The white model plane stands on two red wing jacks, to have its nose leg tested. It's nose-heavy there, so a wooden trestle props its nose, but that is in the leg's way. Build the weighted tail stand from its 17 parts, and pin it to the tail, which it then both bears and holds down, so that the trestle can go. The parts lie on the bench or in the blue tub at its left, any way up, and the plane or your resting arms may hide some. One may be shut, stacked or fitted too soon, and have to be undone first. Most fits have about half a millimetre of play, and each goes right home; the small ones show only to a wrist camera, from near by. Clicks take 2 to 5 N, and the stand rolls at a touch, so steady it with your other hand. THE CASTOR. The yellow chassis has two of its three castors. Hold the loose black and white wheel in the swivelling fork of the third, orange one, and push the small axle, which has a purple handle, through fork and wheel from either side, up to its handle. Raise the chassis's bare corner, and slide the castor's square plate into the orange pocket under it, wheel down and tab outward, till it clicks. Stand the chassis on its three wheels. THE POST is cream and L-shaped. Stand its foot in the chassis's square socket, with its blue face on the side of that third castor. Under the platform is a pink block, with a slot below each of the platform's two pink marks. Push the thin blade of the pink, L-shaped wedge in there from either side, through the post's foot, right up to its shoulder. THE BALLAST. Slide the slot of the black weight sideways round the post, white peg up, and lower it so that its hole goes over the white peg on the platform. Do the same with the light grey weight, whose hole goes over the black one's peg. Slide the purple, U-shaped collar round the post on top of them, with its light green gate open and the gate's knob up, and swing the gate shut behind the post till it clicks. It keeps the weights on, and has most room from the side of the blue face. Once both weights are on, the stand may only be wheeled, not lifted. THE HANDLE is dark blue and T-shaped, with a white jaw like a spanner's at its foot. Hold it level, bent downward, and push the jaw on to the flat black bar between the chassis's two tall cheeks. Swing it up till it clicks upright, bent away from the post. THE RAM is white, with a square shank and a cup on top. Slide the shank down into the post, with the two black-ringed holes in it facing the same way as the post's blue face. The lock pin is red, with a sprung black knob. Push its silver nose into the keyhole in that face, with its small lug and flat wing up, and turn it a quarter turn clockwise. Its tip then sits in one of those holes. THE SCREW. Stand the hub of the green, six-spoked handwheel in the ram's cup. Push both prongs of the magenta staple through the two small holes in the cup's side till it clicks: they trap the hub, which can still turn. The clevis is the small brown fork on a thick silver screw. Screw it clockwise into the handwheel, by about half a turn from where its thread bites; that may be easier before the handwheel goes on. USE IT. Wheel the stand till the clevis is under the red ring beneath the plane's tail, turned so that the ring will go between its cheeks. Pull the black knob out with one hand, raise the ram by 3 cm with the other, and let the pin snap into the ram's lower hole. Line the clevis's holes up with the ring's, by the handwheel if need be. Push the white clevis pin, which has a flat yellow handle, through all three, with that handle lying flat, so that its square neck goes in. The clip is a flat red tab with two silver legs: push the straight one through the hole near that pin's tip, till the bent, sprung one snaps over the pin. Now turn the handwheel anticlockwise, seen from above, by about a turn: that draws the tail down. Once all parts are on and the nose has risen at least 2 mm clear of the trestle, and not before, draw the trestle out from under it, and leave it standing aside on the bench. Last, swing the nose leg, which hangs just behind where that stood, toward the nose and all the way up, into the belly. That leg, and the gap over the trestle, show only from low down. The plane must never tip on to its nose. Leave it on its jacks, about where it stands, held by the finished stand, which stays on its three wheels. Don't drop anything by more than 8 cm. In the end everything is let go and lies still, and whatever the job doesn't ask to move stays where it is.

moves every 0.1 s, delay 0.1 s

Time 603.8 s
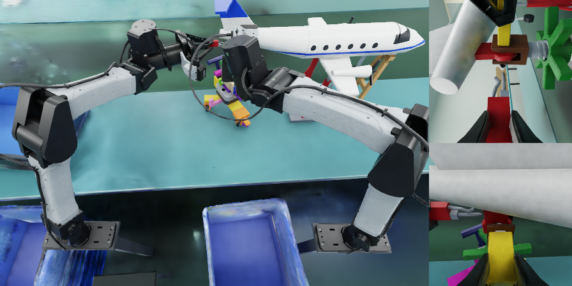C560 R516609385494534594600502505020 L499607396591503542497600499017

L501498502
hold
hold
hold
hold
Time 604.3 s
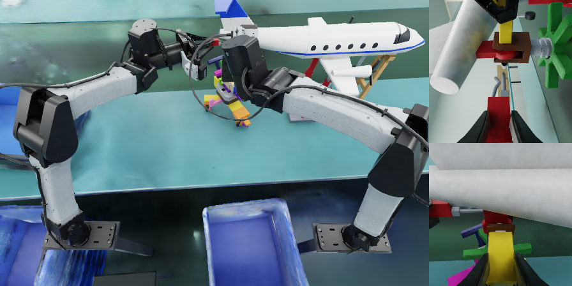C560 R516609385494534594600502505020 L499607396590503543497600500017

L503500501
L505501502500501499490
L506501502
L505502501
L504500500
L503498500
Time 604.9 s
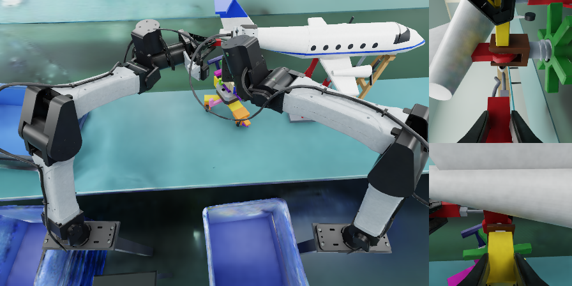C560 R516609385494534594600502505020 L501608397591503542497600500017

L502498500
hold
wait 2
L501500500
L501500500498500501490
L502500500
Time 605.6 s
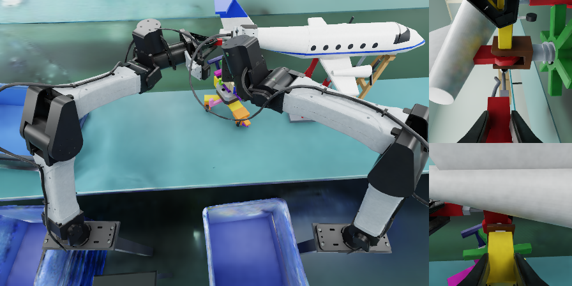C560 R516609385494534594600502505020 L501607397591502542497600501017

hold
L502501499
L502503500498500502490
L502503500
L502502500
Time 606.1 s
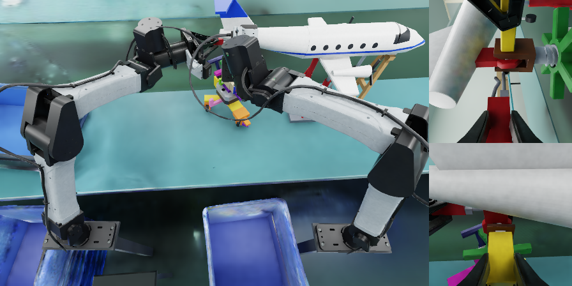C560 R516609385494534594600502505020 L502607397591504542496600499017

L502502500
L503502500
L504501500
L503500500
L502500500
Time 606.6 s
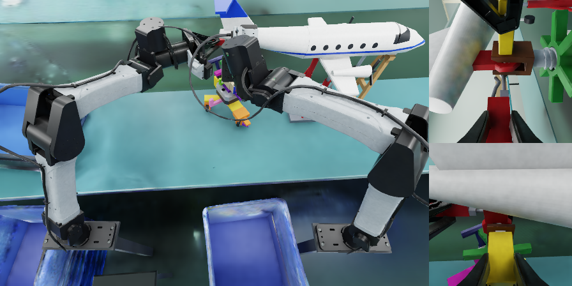C560 R516609385494534594600502505020 L503607397591504542496600499017

L502499500
L501500500
hold
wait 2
L502499500
L504499500501499501490
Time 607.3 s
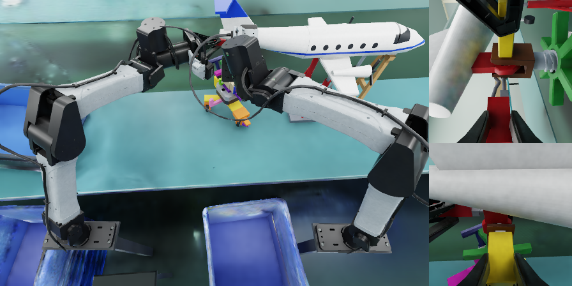C560 R516609385494534594600502505020 L504607397591505542496600498017

R497500499 L506500499
R495500498500499500500 L507500498
R493500497500498500500 L508500497501501501490
R491500497500497501500 L510501496
R490500497500497501500 L512501494501503500490
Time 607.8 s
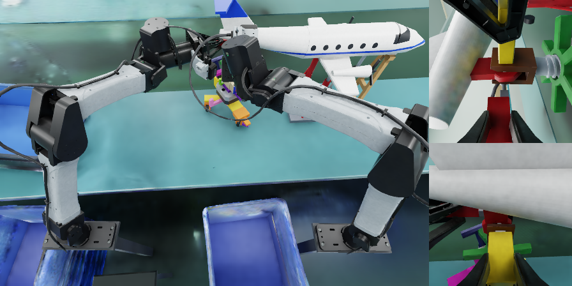C560 R516609385494534594600502505020 L506607397590505543495600498017

R489500497500496501500 L513502493500504500490
R489500497500496501500 L513502492500504500490
R489500497500496501500 L509502493500504501490
R489500497500496501500 L507501493500503501490
R489500497500496501500 L507501493500503500490
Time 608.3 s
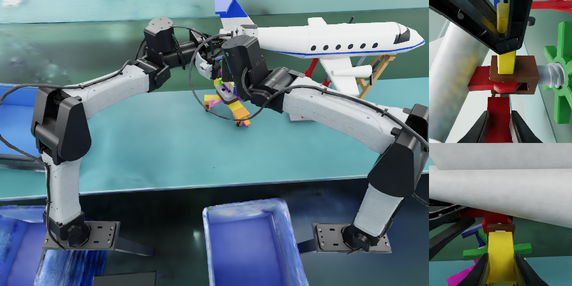C560 R516609385494534594600502505020 L508608397590505543495600499017

R489500497500496501500 L507501493500503500490
R489500497500496501500 L507502493500503500490
R490500498500496501500 L507502493501503500490
R491500498500497501500 L507502493500503500490
R491500497499497501500 L507502493500503500490
R491501498499497501500 L507502493500503500490
R491500498499497501500 L506502493500503500490
R492500498499497501500 L506503494500503501490
R492500498499497501500 L506503494500503501490
R492500498499497501500 L506502494500503500490
R492500498500497501500 L505502494500503500490
R493500498500497501500 L505502494499503500490
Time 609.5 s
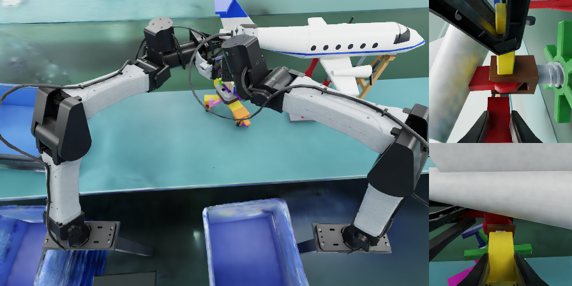C560 R516609385494534594600502505020 L508607397590505543495600499017

R493501498500497501500 L505502494499503500490
R493501498 L505502494
R493501498 L505502494499503500490
R494501498 L505502494
R494501498 L505502494
R494501498 L505502494
R494501498 L505502494
R494501498 L505502494499503500490
R494501498 L505502494
R493501498500497501490 L499501500500501500490
R494501498 L492499507500498500490
R494501498 L493499506500498500514
R494501498 L493499506
R495501498 L493499506500498500496
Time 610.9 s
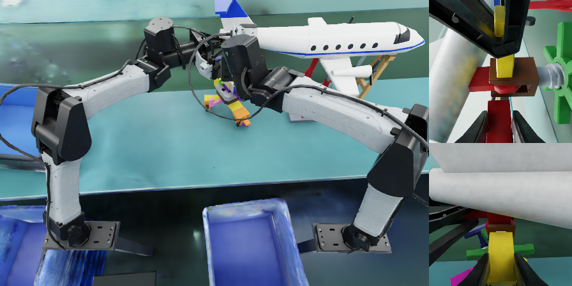C560 R515609385493533594600503506020 L510608396591505542495600499025

R499502499 L483497515500495500488
R499502499 L481494516501494499494
R499502499 L482494516501494499500
R499502499 L482495516501494500500
R499502499 L484495514500494500500
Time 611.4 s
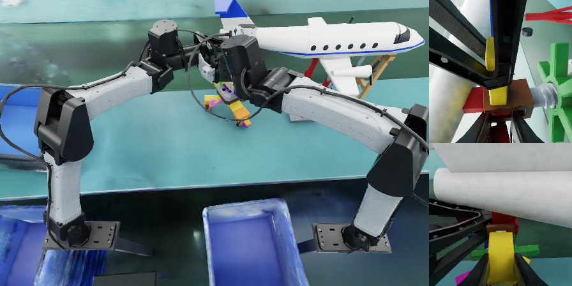C560 R514609385492533594600503507020 L511609394592506539494600499018

R499502499 L486495513501495499512
R499502499 L487495511501495499512
R499502499 L493495506500497500506
R499502499 L498496501
R499502499 L501496498
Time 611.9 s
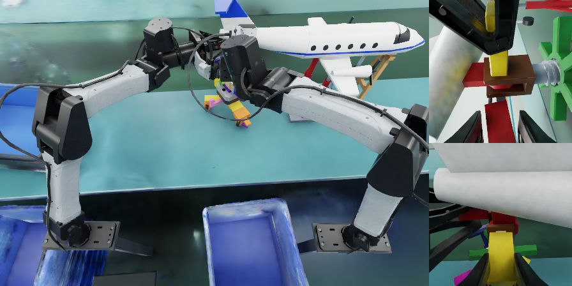C560 R514609385492533594600503507020 L508609398590505542494600499029

R499502499 L501495498
R506501502499502499490 L501495498
R513501506499504498490 L500495498
R513501506500504499514 L487494492
R512500505500504499500 L474493486
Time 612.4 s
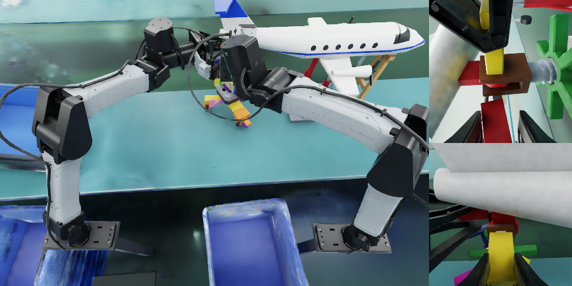C560 R514609385492533594600504508021 L507609398590506543494600498029

R514501505500505498515 L466494481
R522503508500508496506 L462494482
R524503508500509496500 L475501485495502498500
R525503508500510496500 L488508488489504496500
R524502497500509496500 L499513491482506494500
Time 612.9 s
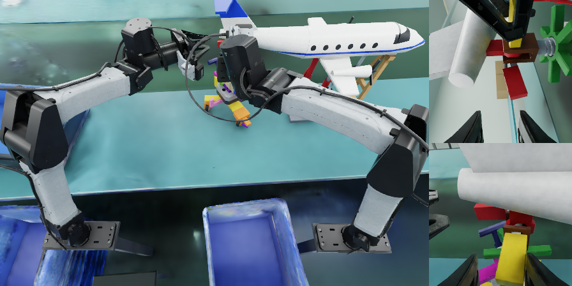C560 R511608384486533593599506512038 L496605393589505546496600498029

R522502487500509496500 L501515493476507492500
R521501476501508497500 L501515494473507492500
R521500468501508498500 L502517496471506492500
R523506472504506501500 L503515497471506492500
R525513478506503504500 L504513498471506491500
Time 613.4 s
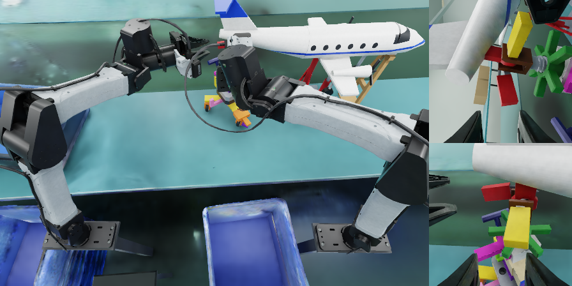C560 R510610376484535593599504515038 L496606391591507541504596472029

R530529488506501501540 L504515500473506492500
R531542492504498497540 L504519501474505494500
R530547495502495494524 L504523502476505495500
R529549496501494493507 L504522502478505496500
R531547498502494494500 L503521502478505496500
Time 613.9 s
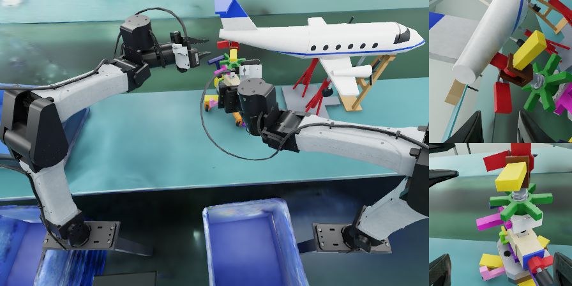C560 R514621369473525593596511525082 L496606390593509535512584448029

R530546497502494494500 L503520501478505496500
R526536498500497493500 L503519501483504497500
R525536498500497493500 L503520501483504498500
R526538498502496496500 L503521502482504498500
R530550497501496494500 L503521502480504497500
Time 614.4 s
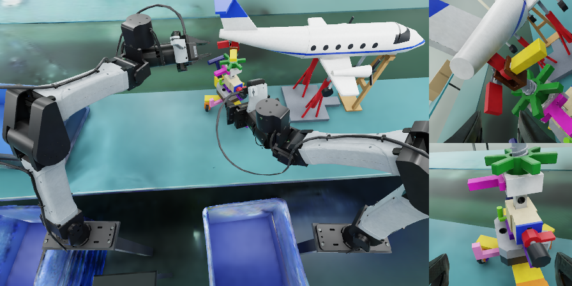C560 R518633367461520590592509538084 L497607390594510532515572432029

R526548499498498492500 L502521502484504498500
R525554499496499490500 L502521502483504498500
R527553500496500491500 L503520502482504498500
R531560500494501490500 L503520502481504497500
R529555500494502490500 L502519501484504498500
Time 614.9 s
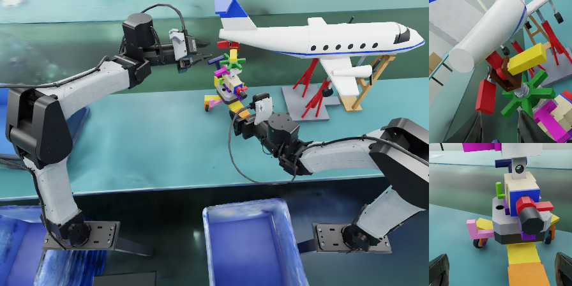C560 R522645365452519586588506547084 L497608390595511528516559421029

R523548506495502491500 L502521501480504498500
R519542512496503492500 L502521501477504497500
R519535512496504493500 L502520502480504497500
R517523509497505495500 L502521501477504497500
R516509508500506497500 L502522501474504497500
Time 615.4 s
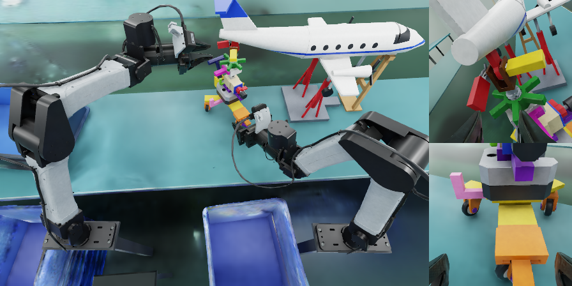C560 R524660366450527583586502551084 L497609390596512525517542411029

R516507508500506498500 L501523501472504497500
R517508508499507497500 L499525501471504497500
R517509508499507497500 L499528503473504497500
R515508507499507497500 L500530504476504498500
R512508504499505498500 L501528503482503498500
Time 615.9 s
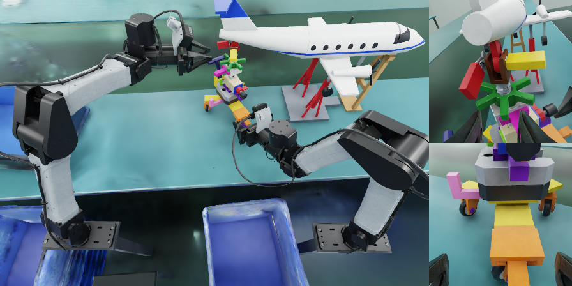C560 R525660367451526583586501551084 L497612390597514520518514403029

R509505502499504498500 L505524501488503499500
R506504500 L508520500492503500500
R504503499 L510520500494504500500
R502502498 L511519501495504500500
R501502498 L512518500496503501500
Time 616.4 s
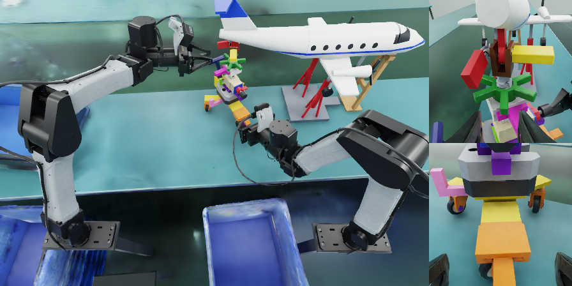C560 R528661368455527585588500547084 L497615391597515519518504402029

R501502498 L512517498497504501500
R500501498 L511516498497503501500
L508518499496503501500
L506520500496503501500
L506520500496503501500
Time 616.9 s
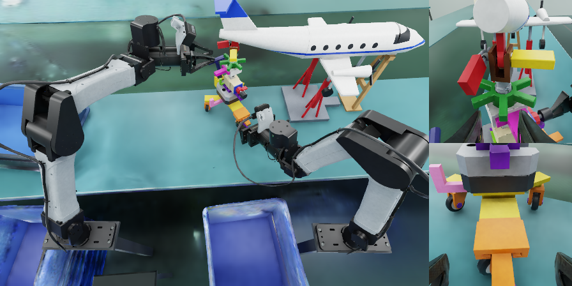C560 R528662368455528585588500547084 L499614391597514518517504402029

L506519499496503501500
L505516498497502501500
L504508497
L502502497
L501502498
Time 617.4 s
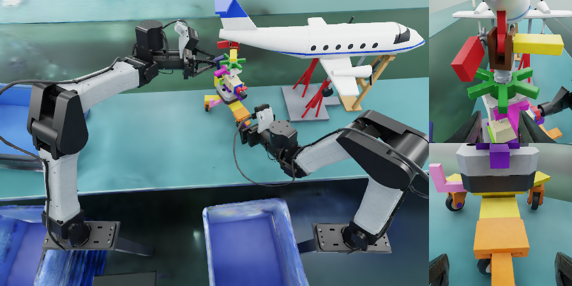C560 R528662368455528585588500547084 L500618391597516516516501401029

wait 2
L500502500
hold
L500502500
L500502500
L500502500
L500502500
L500502500
R497501506501498501500 L500502500
R494504512501497501500 L500502500
R491506517501497501500 L499502500
R489507520 L499502500
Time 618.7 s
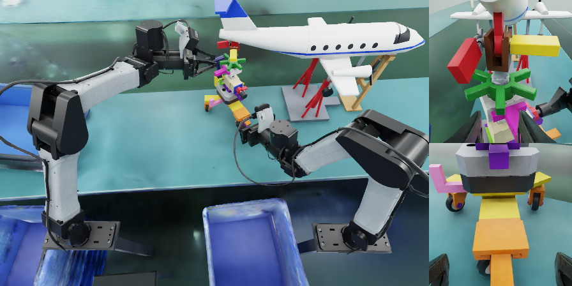C560 R528663369455528584588500547084 L501618391598515515515501401029

R488502518 L499502500
R489500517 L500502500
R490501515
R491504515
R492505514
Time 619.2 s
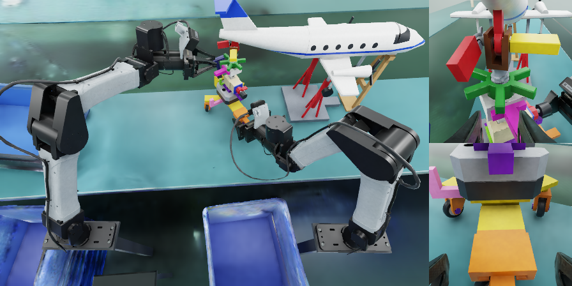C560 R525664373453527584587500549084 L501619391598516515515501401029

R494505513
R494504512
R494504512
R495504510
R496503509
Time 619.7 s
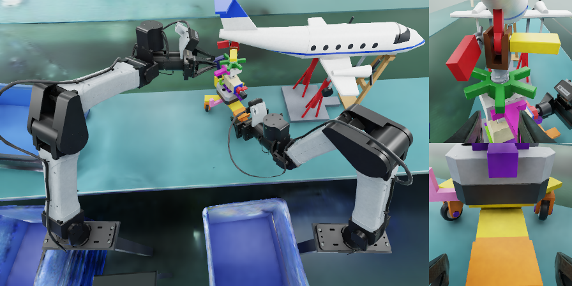C560 R524664375453527584587500549084 L501619391598516515515501401029

R497503508
R497503508
R496503507
R496503507500500500476
R497502505500500500476
R499500504500500500489
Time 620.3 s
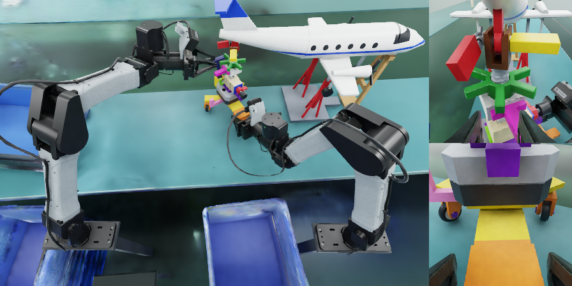C560 R523665377453527584587500549066 L501619391598516515515501401029

R500500502
hold
hold
R499500500500500500477
R499500500500500500477
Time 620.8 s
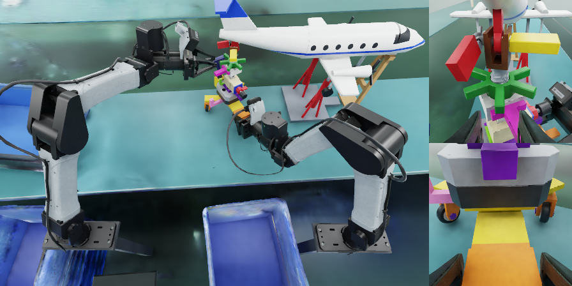C560 R523665377453527584587500549055 L501619391598516515515501401029

R499500500500500500489
R499500500500500500489
R500500500500500500489
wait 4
L504503501500502498500
L509505502500503496500
L514507501498503497500
L516504499497503499500
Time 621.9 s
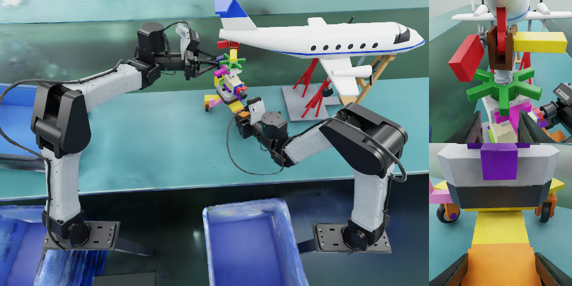C560 R523665377453527584587500549050 L502621392598514515515501401029

L516494498
L517491500
L512492501501501499486
L508494502501500499486
L504495502501500499484
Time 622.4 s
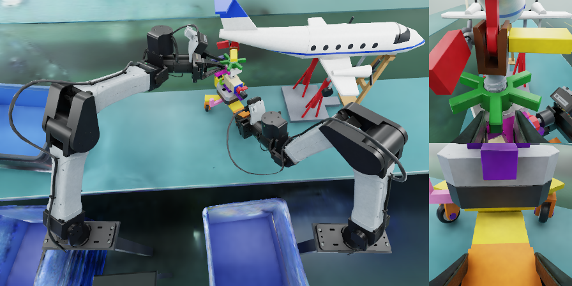C560 R523665377453527584587500549050 L507622391598513512512499401020

L502495503501500500491
L502495503
L502495502
L502496501
L501496500
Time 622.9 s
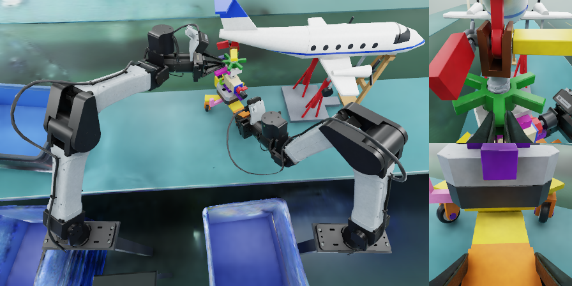C560 R523665377453527584587500549050 L508622392598513513513499401009

L501495502502491499500
L500494503502483499500
L499495501501476499500
R498500499 L496496499498470500500
R497500498 L495496499498468500500
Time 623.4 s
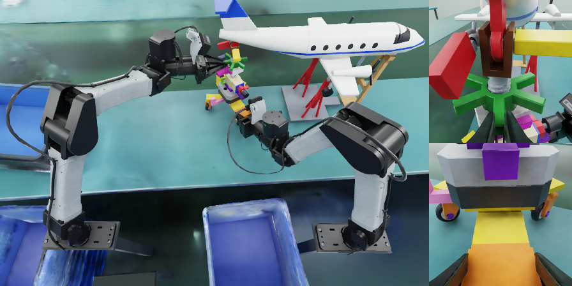C560 R524665378454527585588500547050 L509622392596511525525501403009

R498500498 L495498499498467501500
R498500499 L495498500498467500500
R498500499 L494497500498467499500
R498500498 L493498500498466499500
R498500498 L493497500499466499500
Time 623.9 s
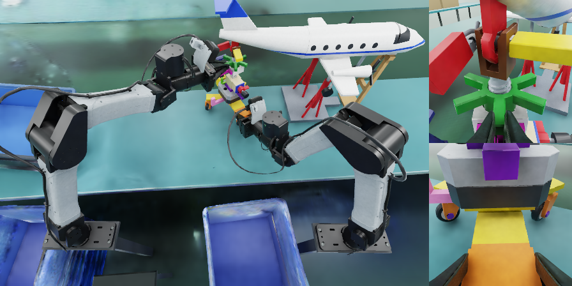C560 R524665378454527585588500547050 L510621390582513555556502417009

R498500498 L493497499499467498500
R497500498 L492497499500468498500
R497500498 L492497498500468498500
R497500498 L493497498500469497500
L492497501500469498500
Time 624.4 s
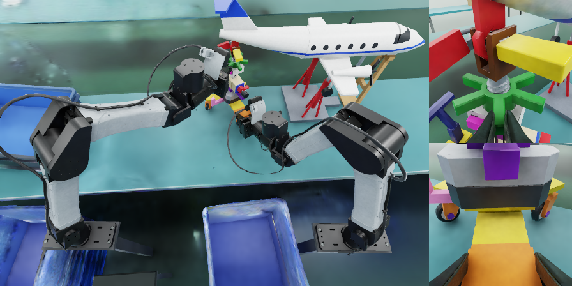C560 R524665378454527585588500547050 L512622387557514581582502443009

L492497502499470498500
L492498502499470498500
L492498501500471498500
L496497500500473497500
L500497500501475496500
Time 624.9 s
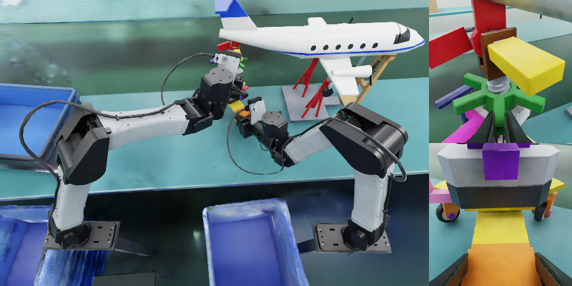C560 R524665378454527584588500548050 L514621387526514595596503473009

L498496501501483496520
L495496501501490497520
L493495502501495497511
L493493503501496497500
R502500501 L494493502501497497500
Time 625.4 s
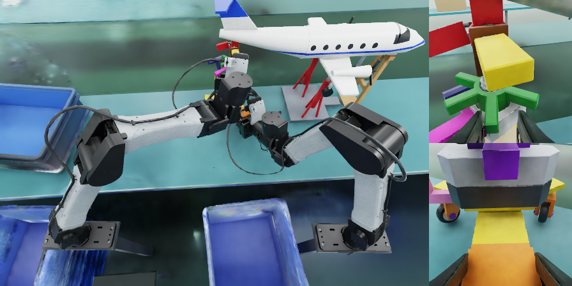C560 R523665378453527584587500549050 L515622386511514598599503489028

R502500501 L495493502501497497500
L496493497501505497500
L499492491501513497500
L499494481500522499500
L501487474501528500500
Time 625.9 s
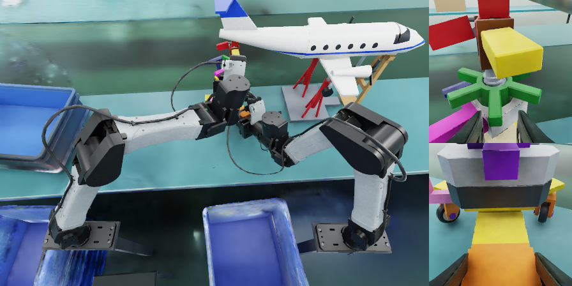C560 R523665378453527584587500549050 L515624385514513598599500486028

L494484479501531500500
L487484486501532501500
L480486496502533502500
L478488502502534501500
L481490506502535501500
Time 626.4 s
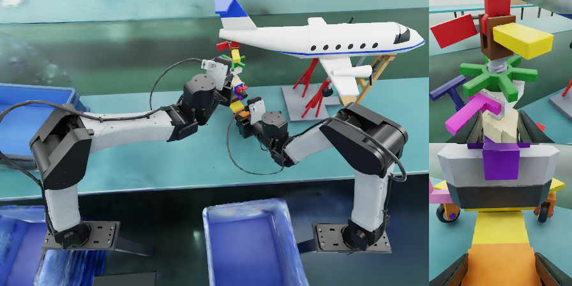C560 R523665378453527584587500549050 L509623382544514589590498456028

L486491507503536501500
L496489497503529501500
L506489491504530501500
L512490490504532500500
L515490493504533500500
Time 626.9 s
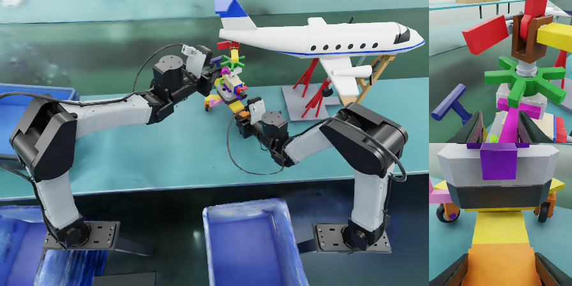C560 R523665378453527584587500549050 L503622389570514570571498430028

L515494499503531501500
L517502497502527502500
L517503495502522502500
L511500494503516501500
L507497493503511500488
